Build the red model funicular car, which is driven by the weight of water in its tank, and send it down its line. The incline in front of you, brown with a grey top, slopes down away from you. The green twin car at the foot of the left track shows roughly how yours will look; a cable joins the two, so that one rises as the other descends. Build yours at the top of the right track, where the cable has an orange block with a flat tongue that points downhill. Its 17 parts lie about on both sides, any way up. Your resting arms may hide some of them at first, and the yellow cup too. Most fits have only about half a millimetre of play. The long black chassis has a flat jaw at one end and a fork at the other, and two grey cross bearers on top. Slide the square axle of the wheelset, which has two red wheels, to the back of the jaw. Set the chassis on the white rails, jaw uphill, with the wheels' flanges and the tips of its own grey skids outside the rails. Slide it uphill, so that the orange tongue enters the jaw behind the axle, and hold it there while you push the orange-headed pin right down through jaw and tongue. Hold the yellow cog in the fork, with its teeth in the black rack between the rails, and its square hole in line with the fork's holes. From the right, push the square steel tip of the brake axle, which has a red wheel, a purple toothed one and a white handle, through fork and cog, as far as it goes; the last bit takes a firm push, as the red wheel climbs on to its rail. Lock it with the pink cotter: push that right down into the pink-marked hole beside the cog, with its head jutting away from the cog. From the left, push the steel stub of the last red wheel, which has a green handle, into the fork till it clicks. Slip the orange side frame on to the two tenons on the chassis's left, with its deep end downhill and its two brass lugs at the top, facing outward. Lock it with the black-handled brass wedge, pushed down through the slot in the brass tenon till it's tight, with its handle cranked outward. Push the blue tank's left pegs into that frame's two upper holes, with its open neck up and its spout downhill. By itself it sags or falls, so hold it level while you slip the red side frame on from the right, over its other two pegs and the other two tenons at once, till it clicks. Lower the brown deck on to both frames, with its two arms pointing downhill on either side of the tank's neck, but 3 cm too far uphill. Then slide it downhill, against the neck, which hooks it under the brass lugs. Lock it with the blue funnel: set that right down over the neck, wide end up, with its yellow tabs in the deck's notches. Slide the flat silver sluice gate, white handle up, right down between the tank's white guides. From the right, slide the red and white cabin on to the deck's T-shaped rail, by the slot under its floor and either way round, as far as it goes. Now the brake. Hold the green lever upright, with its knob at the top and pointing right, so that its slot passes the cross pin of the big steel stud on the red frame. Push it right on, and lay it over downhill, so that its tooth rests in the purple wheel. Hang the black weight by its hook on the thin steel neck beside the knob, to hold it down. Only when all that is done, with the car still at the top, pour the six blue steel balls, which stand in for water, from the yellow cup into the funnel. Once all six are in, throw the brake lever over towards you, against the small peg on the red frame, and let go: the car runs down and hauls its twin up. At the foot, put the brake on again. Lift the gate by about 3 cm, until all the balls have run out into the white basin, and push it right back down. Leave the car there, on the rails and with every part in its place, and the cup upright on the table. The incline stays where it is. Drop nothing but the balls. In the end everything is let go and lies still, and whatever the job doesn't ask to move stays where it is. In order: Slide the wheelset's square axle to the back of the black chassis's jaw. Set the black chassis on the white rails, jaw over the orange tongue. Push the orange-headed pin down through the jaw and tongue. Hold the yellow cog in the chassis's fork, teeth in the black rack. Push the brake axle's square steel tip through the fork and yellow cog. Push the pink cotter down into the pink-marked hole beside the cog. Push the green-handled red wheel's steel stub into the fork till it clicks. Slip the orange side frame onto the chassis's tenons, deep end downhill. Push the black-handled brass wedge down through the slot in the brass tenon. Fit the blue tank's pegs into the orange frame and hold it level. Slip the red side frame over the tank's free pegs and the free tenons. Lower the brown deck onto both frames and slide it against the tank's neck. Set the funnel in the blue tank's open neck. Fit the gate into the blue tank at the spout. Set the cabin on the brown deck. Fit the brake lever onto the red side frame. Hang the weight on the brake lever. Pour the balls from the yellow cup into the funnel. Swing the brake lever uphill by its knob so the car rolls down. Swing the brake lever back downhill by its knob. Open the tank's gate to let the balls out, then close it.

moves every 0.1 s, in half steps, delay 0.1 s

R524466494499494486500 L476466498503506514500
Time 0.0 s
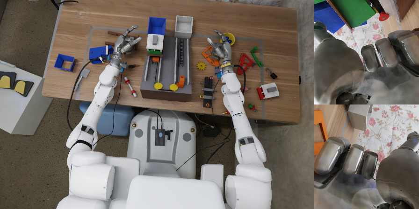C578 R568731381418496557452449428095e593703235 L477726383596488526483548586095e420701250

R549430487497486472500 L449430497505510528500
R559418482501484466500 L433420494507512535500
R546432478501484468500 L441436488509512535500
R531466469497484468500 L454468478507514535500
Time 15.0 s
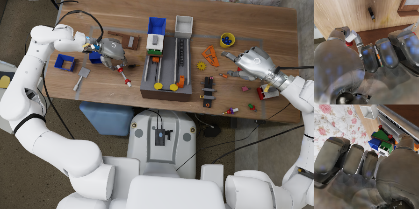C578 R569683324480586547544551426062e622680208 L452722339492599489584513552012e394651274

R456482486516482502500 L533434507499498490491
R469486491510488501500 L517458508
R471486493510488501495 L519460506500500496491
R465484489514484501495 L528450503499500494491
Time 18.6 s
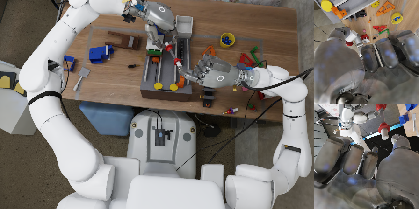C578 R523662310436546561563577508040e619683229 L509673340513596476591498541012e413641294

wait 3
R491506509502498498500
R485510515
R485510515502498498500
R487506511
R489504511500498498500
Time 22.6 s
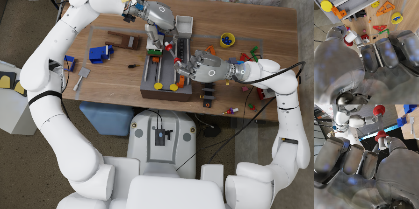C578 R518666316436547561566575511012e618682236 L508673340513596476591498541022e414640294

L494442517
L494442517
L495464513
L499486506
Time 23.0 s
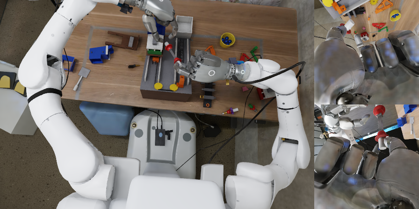C578 R518666316436547561566575511012e618682236 L507664342513596476591498541022e415637296

hold
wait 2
L462470498
L423440497500498500500
L402422503
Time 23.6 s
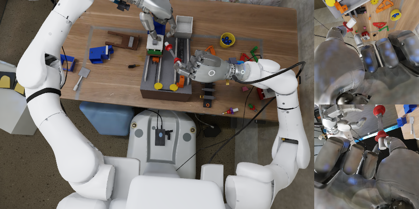C578 R518666316436547561566575511012e618682236 L503660342513596475592498540022e414635295

L400422505
L398428500504490500500
L395432494504484500500e437456448
L424466479504472498500e412470416
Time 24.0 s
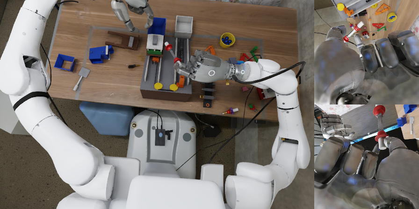C578 R518666316436547561566575510012e618682236 L481644341515596476589497545022e403629286

L453504472504464500500
L488542461502464500500
L512558461502464500500
L515550466500478500500
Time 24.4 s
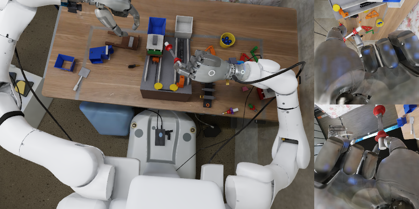C578 R518666316436547561566575510012e618682236 L477646337521596484576494564022e390627271

L521548470500482500500
L530556477502476500500
L535566469500476500500
L539566468500476500500
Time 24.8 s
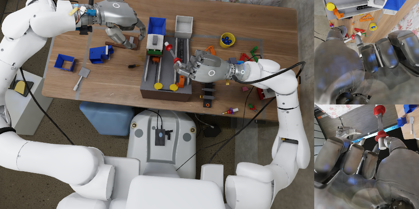C578 R518666316436547561566575510012e618682236 L482655333523597488566493575022e384630259

L545576470500472498500e493580450
L553594465500468498500e493578442
L549588463500470498500e493576446
L558596458500468498500e495574448
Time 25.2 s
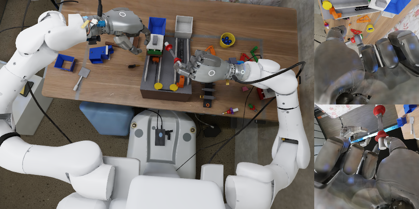C578 R518666316436547561566575510012e618682236 L487662332524597491559492580022e383637255

L564602456500464498500e496576452
L568606453500464496500e499580464
L554586455500474496500e504576474
L552574455498482496500
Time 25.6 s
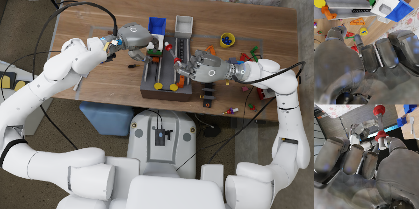C578 R518666316436547561566575510012e618682236 L495675328526597498544490589022e383647251

L549562469498484498500
L554562473498484498500e526580524
L542538478500492498500e526576518
L548538473498494496500
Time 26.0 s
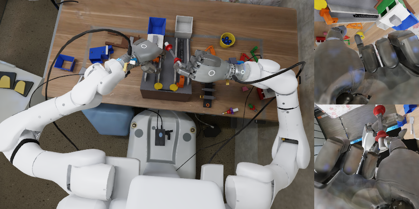C578 R518666316436547561566575510012e618682236 L503687324526597502532490594022e386660253

L547546484500488498500
L558558474498488496500
L548542473496494496500
L548544473496494498500
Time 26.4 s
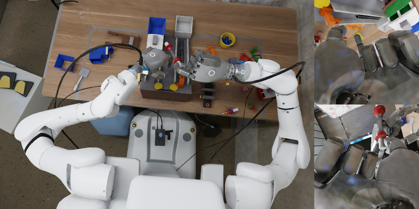C578 R518666316436547561566575510012e618682236 L511696322527596505524488596022e394673257

L549546485500490500500
L562560474496492498500
L546546480496496498500
L544546482496496498500
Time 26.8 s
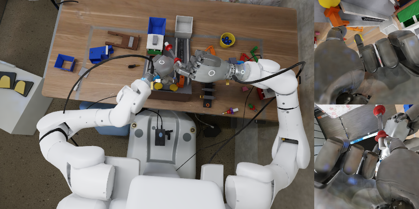C578 R518666316436547561566575510012e618682236 L521705319527596506517488598022e405685262

L545548492500490500500
L557562483498492500500
L544548482496496498500e553546485
L541548488496496500500e550544479
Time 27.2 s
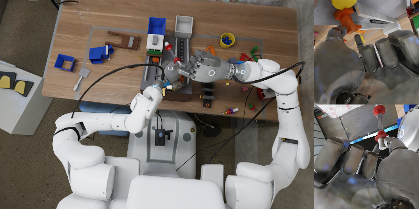C578 R518666316436547561566575510012e618682236 L529712318528596509512487598023e415692262

L546554494498492500500
L555564489496492500500
L541546486
L539556488
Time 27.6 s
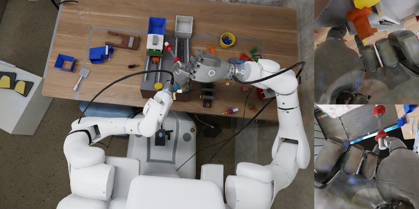C578 R518666316436547561566575510012e618682236 L538718319529595512507485599023e425700259

L549566483494498503500e553534463
L500500500500500500500
L500500500
L492496503
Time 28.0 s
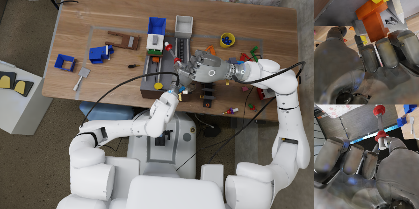C578 R518666316436547561566575510012e618682236 L542720320529595514505484599023e430703257

L502506502
hold
Le501496510
Le501496510
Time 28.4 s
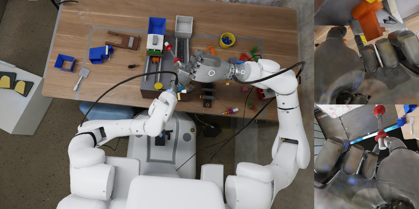C578 R518666316436547561566575510012e618682236 L542720320529595513506484599023e429702257

hold
hold
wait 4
L499476510
L498452518
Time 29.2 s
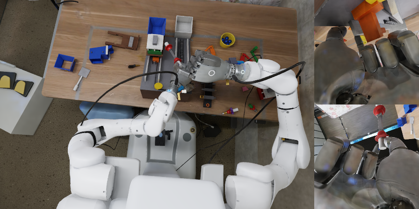C578 R518666316436547561566575510012e618682236 L541720320529595513506485599023e430702258

L527446513
L558458499504498500500e575514509
L553482485e566520492
L552512479
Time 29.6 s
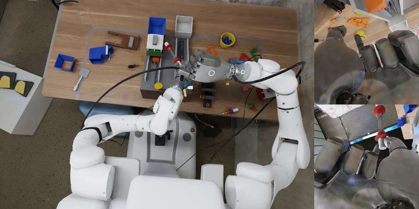C578 R518666316436547561566575510012e618682236 L547712321528595515505483598023e437702262

L555532485496498500500
L564538480
L560546480496500500500e559518462
L557552485e554518455
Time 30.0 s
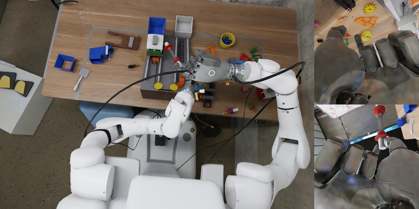C578 R518666316436547561566575510012e618682236 L557717319528595514504484599023e448704259

L551560483494498503500
L543566486494498503500
L537566490
L529564491
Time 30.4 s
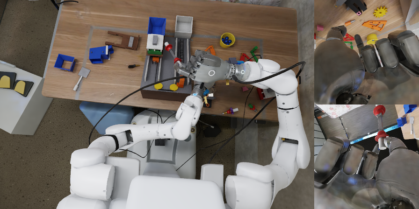C578 R518666316436547561566575510012e618682236 L567727317528595513504486599023e456707252

L519544492
L510538495
L504536500498500502500
L500538502
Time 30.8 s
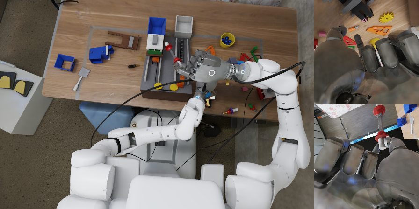C578 R518666316436547561566575510012e618682236 L570736316527595512504486599023e459708249

L500528502e504504482
L500522500e504504482
L500522498
L502520500
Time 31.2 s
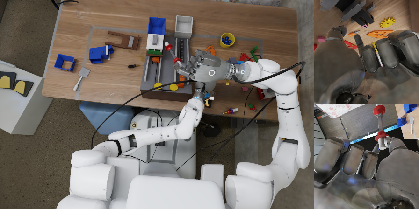C578 R518666316436547561566575510012e618682236 L570741317527596512504487599023e459708247

L502518500
L500518500
L500516500
L500510500
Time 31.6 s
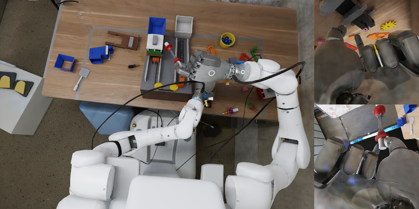C578 R518666316436547561566575510012e618682236 L570744317527596512504487599023e459709246

L500504498
hold
hold
L500516498498498500500
L500528498
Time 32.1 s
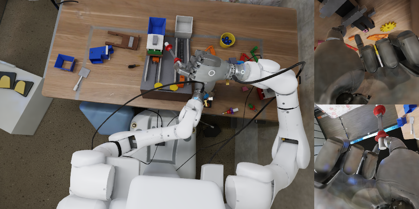C578 R518666316436547561566575510012e618682236 L570745317527596512503487599023e459709245

L500530498
L498524498500498500500
L498518500
L500520498
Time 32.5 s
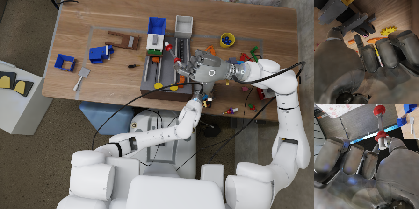C578 R518666316436547561566575510012e618682236 L570749317527596512502487599023e460709244

L500520498
L500516498
L498514498
L500514498
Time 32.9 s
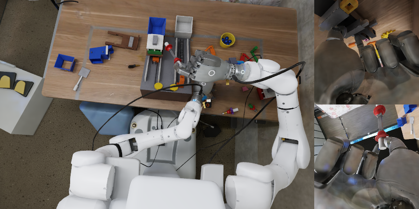C578 R518666316436547561566575510012e618682236 L570752317527596512502487599023e460709242

L500510500
L500508498
L500508496
L500508496
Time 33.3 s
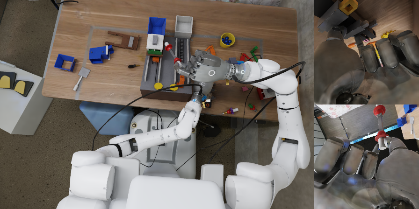C578 R518666316436547561566575510012e618682236 L570753318527595513502486599023e460709242

L500508496
L498508496
L498506496
L500506496
L500506496
L500506496
L498506496
L498506496
L500506496
L500506496500500500476
L498506496500500500476
L500502498500500500491
L500502500500500502491
